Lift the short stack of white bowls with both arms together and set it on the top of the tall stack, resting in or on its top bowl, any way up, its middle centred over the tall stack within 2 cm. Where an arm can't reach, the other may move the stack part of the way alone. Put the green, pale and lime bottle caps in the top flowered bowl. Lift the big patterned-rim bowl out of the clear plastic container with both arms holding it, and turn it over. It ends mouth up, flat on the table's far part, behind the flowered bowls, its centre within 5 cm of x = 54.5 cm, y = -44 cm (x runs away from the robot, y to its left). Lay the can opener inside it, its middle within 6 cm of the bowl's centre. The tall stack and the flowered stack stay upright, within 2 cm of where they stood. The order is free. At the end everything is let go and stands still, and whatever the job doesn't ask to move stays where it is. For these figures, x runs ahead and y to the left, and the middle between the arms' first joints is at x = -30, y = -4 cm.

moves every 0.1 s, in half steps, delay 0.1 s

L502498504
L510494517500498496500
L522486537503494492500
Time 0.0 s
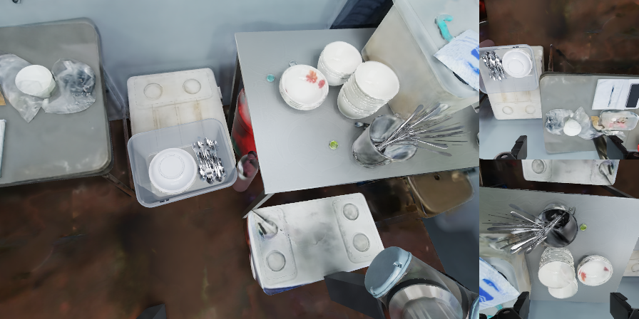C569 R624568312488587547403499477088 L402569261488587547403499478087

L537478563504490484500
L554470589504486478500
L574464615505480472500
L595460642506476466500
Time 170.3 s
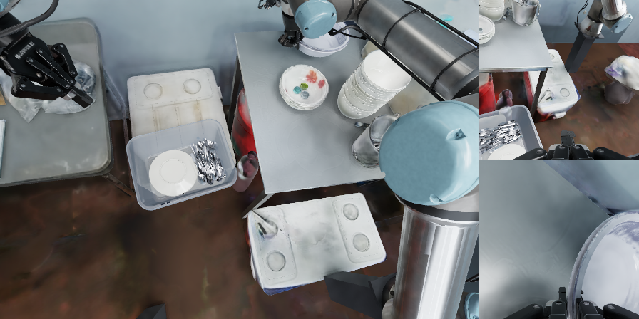C569 R566651411537591520572459556011 L441604315561574472488473404000

R508536519516518500490
R505522511508510499490
R502514504504506498490
R500510502
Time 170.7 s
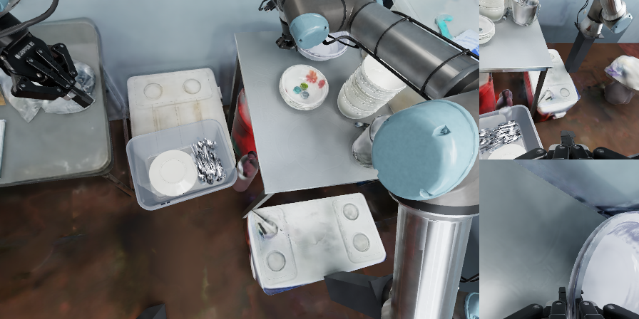C569 R567656414539589523577455546011 L441604315561574472488473404000

R500508500
R500504502
hold
hold
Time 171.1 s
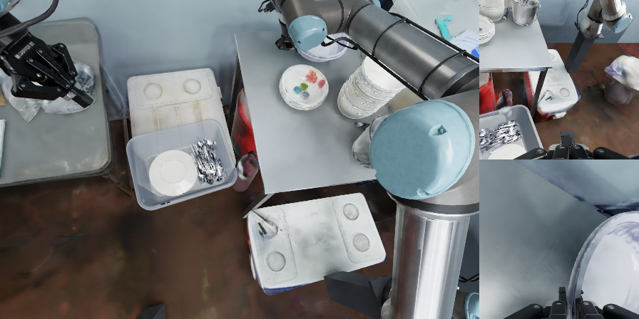C569 R567657414540589523577454544011 L441604315561574472488473404000

hold
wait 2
R498512498
R496534496
R496546496
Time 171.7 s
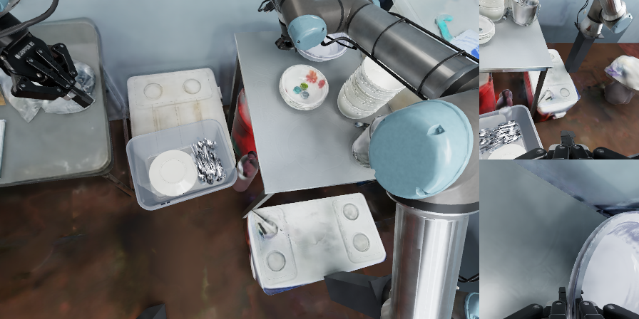C569 R567657415540589523577454544011 L441604315561574472488473404000

R496542496
R498530496
R498518498
R500510498
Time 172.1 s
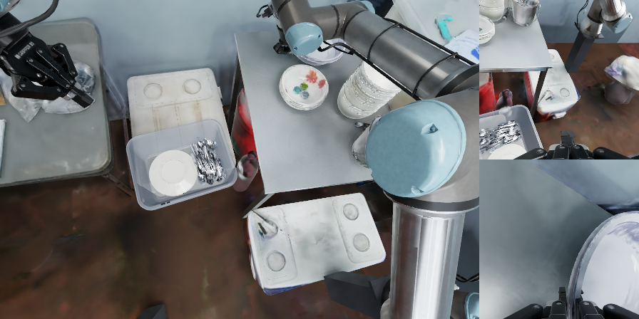C569 R567661414540589523577454545011 L441604315561574472488473404000

R500506498
R500504498
hold
hold
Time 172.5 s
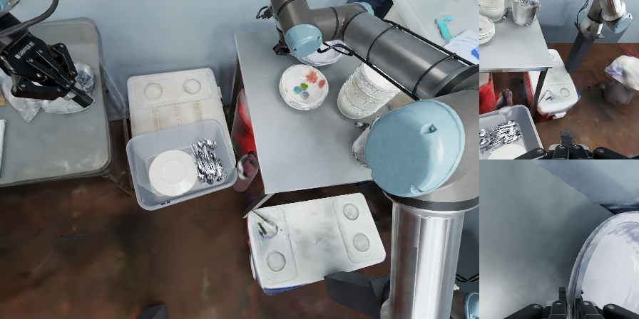C569 R567662414540589523577454545011 L441604315561574472488473404000

hold
hold
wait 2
R500498502500500500516
R500498502500500500516
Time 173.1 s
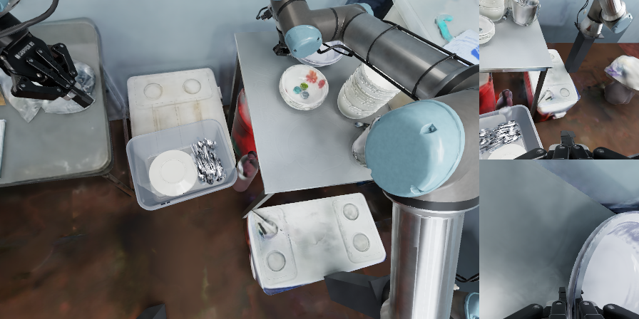C569 R567663414540589523577454544011 L441604315561574472488473404000

R500498502500500500516
R500498502500500500516
R500500500500500500515
hold
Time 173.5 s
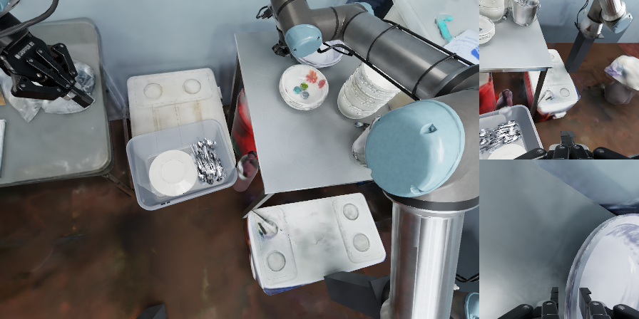C569 R567662414540589523577454544027 L441604315561574472488473404000

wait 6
R494490497
R491478495
R485468492
R483458490
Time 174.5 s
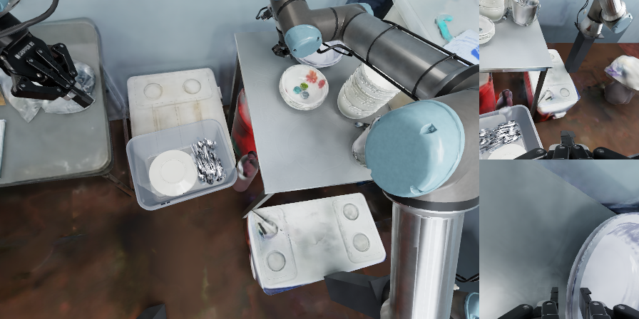C569 R566662413540589523577454545027 L441604315561574472488473404000

R481450492
R479448490502500500526
R479448490502500500526
R479446490502500500526
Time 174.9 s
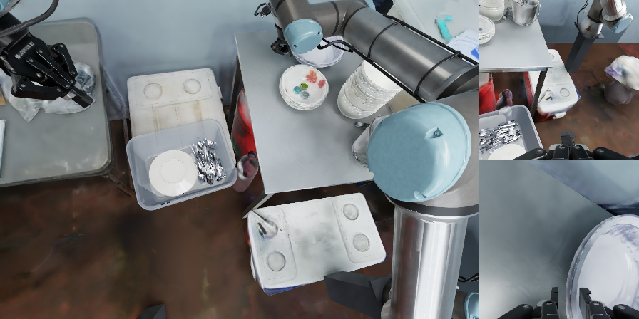C569 R564658412540589523577454545027 L441604315561574472488473404000

R483454492502500502526
R487464494500500502518
R492474497
R494484499
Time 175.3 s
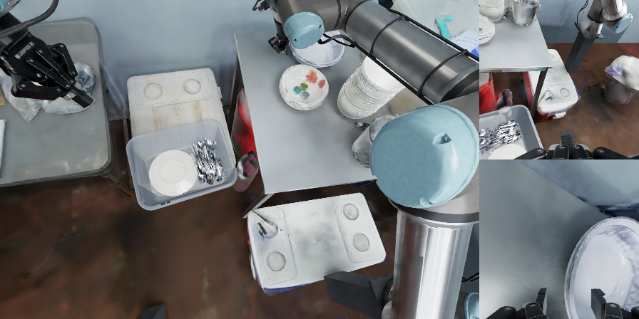C569 R562653411539589523577454544053 L441604315561574472488473404000

R496488500
R498490502
R498490502
R498492502
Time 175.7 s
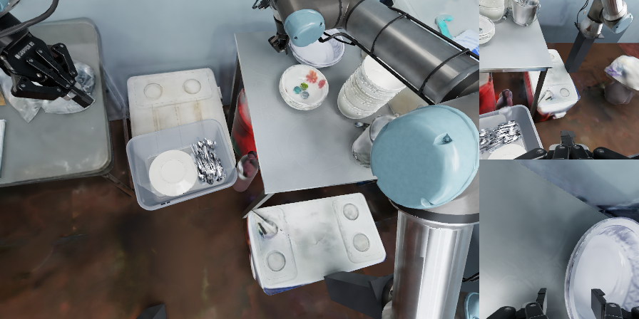C569 R562652411539589523577455545053 L441604315561574472488473404000

R498494502
hold
hold
hold
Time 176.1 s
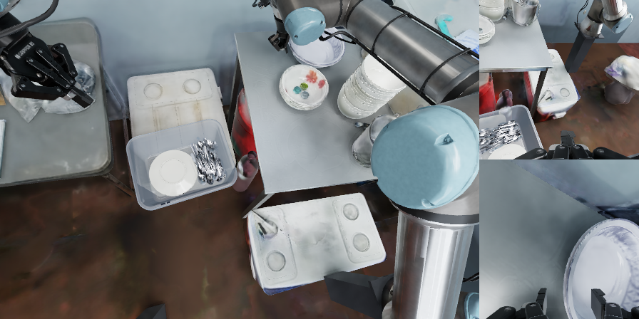C569 R562651411539589523577455545053 L441604315561574472488473404000

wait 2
R512494501
R545472507
R597440513
R661400518500498502500
R726360514
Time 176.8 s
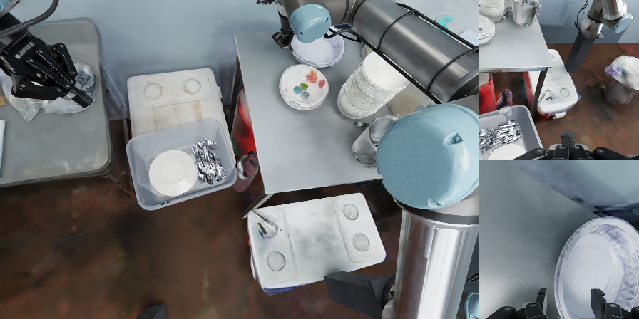C569 R566648412539589523577455545053 L441604315561574472488473404000

R694380510
R740356495502496502500
R680392492
R735362472
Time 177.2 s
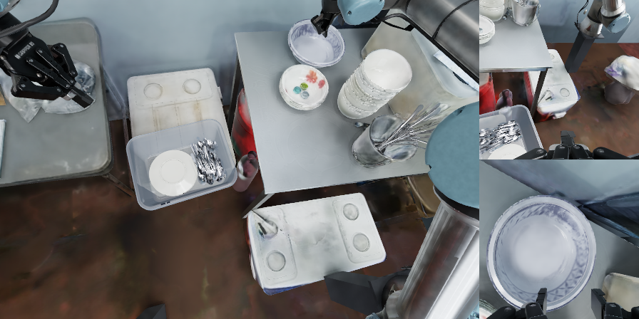C569 R591632413538590524577455545053 L441604315561574472488473404000

R682394474
R742360445502498500500
R689392453
R747358417504496498500
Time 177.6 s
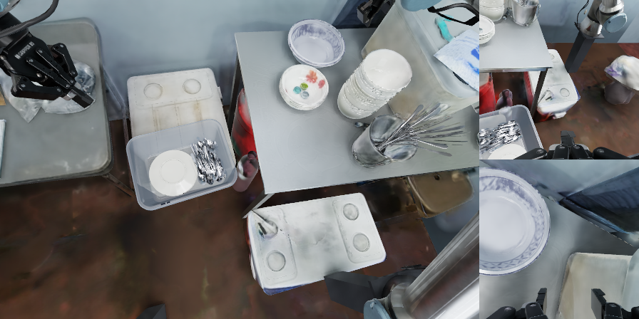C569 R616617410537589525577455546053 L441604315561574472488473404000

R691390429
R744360387505496494500
R686394406504496496500
R731368361505496493500
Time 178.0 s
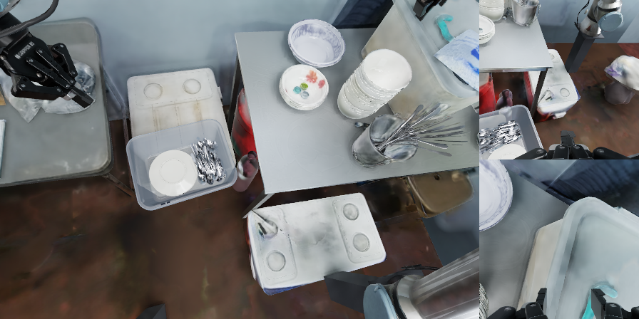C569 R643601401537589527576454546053 L441604315561574472488473404000

R674400387505496494500
R710378339505496489500
R658408371503498490500
R685392324504496486500
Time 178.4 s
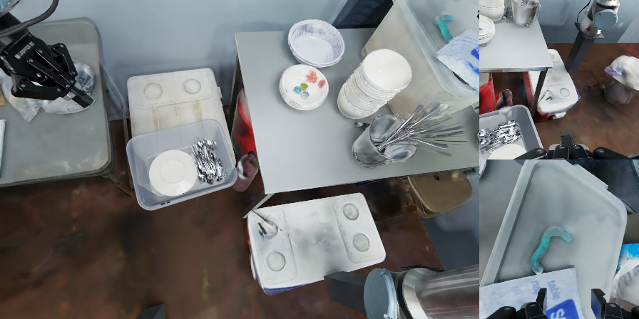C569 R667587386539587530574451546053 L441604315561574472488473404000

R637420360503498488500
R656406314502496484500
R658400278502496480500
R626422313500496482500
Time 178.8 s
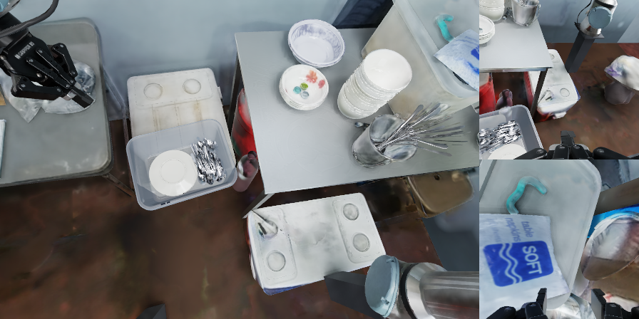C569 R686575367544584531570446546053 L441604315561574472488473404000

R621422288500496478500
R605430280499498476500
R592434271497498473500
R576444275495498473500
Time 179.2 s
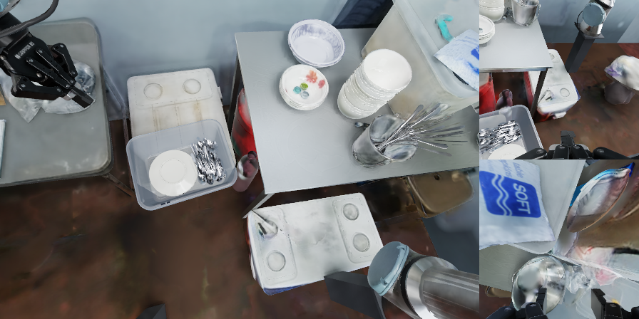C569 R702565341551580533565440547053 L441604315561574472488473404000

R557456299493498475500
R539470335492500479500
R524480380494500483500
R513490425495500489500
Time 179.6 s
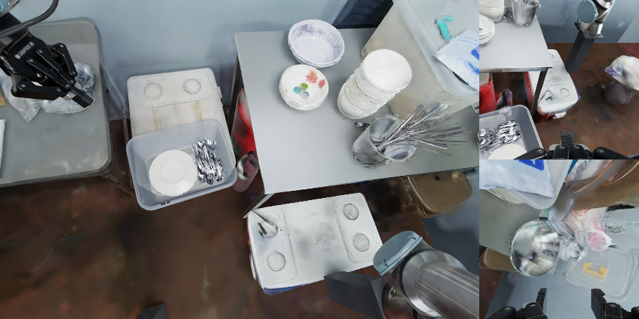C569 R710558317559575531558435549053 L441604315561574472488473404000

R507496457499500494500
R504500478
R503502490
R502502496
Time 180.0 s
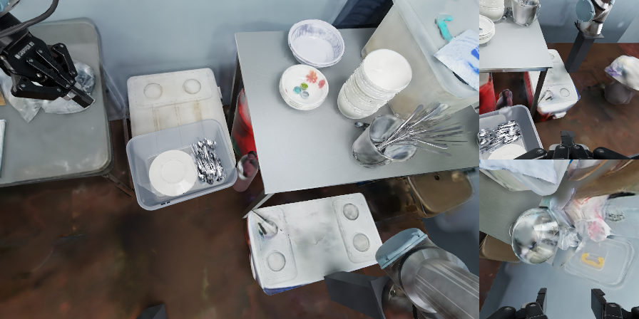C569 R711557310561573531555433550053 L441604315561574472488473404000

R502504498
hold
hold
hold
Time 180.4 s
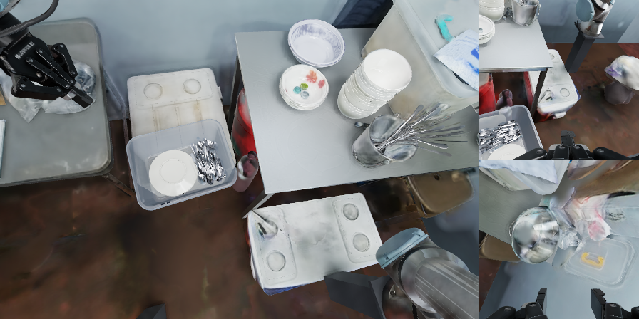C569 R711557309561573531555433550053 L441604315561574472488473404000

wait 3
R501514506496498504500
R502554518490490513500
R500616538481476528500
R494688556471462545500
R478760568464448566500
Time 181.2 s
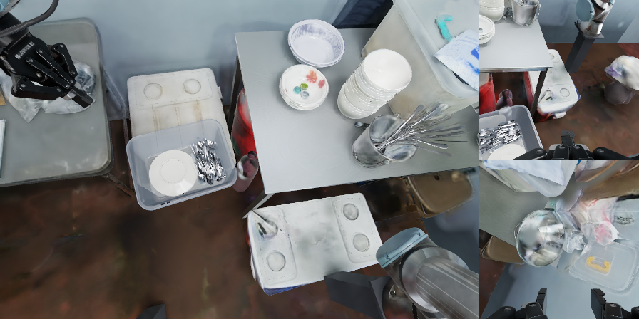C569 R711563311556577530556438554053 L441604315561574472488473404000

R478720554471456557500
R456758553472448571500
R426784546476440586500
R434732535484452573500
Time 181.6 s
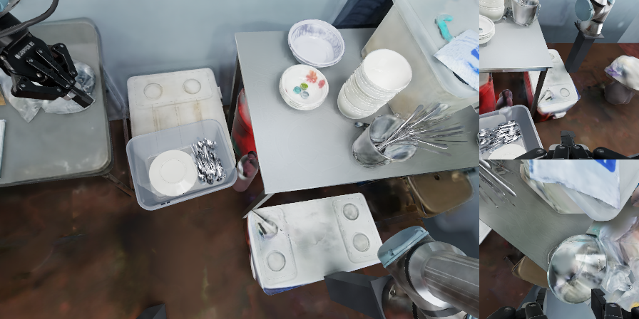C569 R709593319528592527556461573053 L441604315561574472488473404000

R404754531490446589500
R374758526500448603500
R393702518502460585500
R367702515511462598500
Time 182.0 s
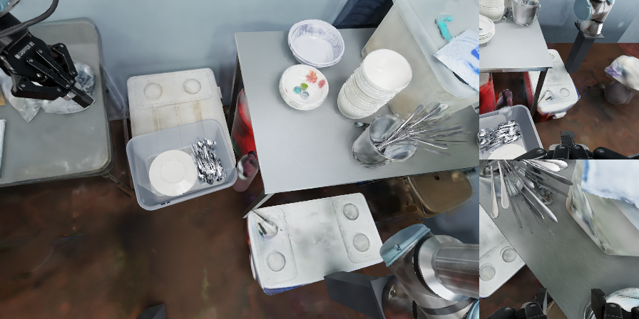C569 R698624323487596523548485587053 L441604315561574472488473404000

R353688516522470605500
R341678518533478616500
R340658522541490619500
R356630526543504614500
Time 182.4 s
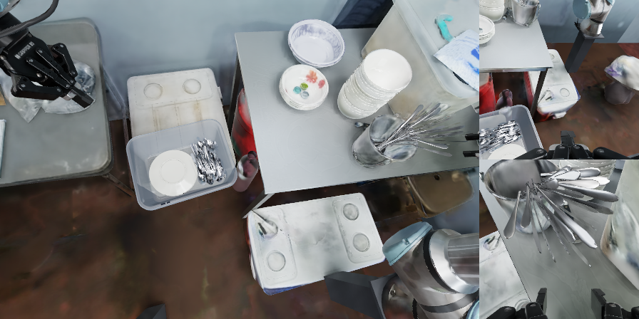C569 R681648325445579525538498593053 L441604315561574472488473404000

R382602529543516601500
R408578528537524585500
R435558525529526566500
R458540519521524547500
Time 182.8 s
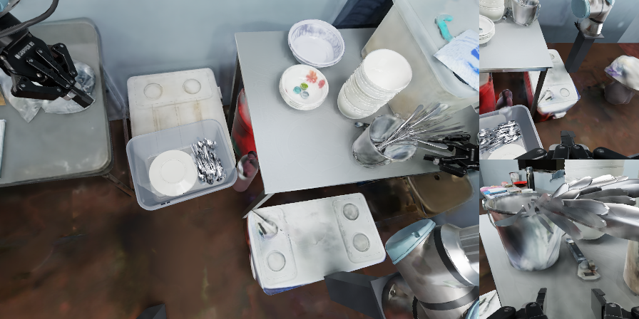C569 R665662328418543538542499591053 L441604315561574472488473404000

R476524513513516530500
R487514509508510517500
R494506503503506508500
hold
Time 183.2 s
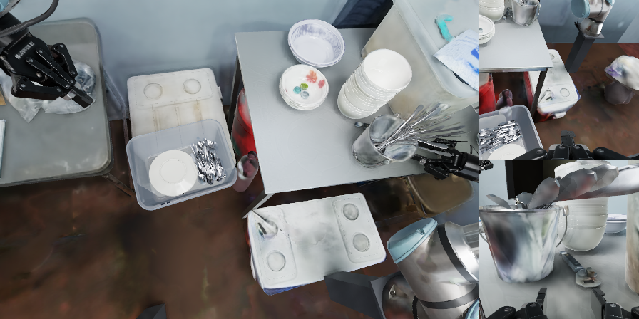C569 R661666330416527547549500587053 L441604315561574472488473404000

hold
hold
hold
hold
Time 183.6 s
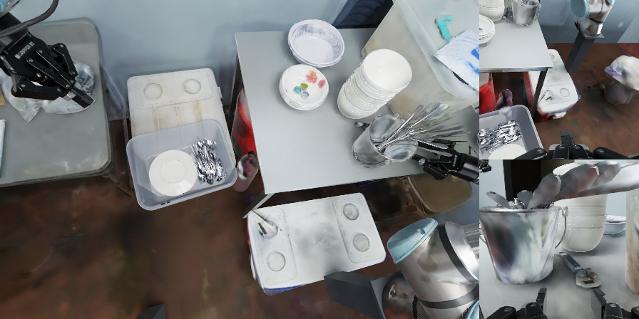C569 R661666330416526548550500587053 L441604315561574472488473404000

hold
R497502512500498500478
R491502523502498502478
R488504533502496502478
R486504539
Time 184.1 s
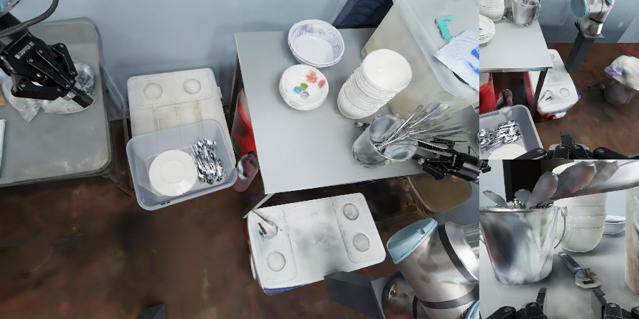C569 R661666331416526548550500587049 L441604315561574472488473404000

R483504542502496502485
R481504544
R481506544502496502500
R481506544
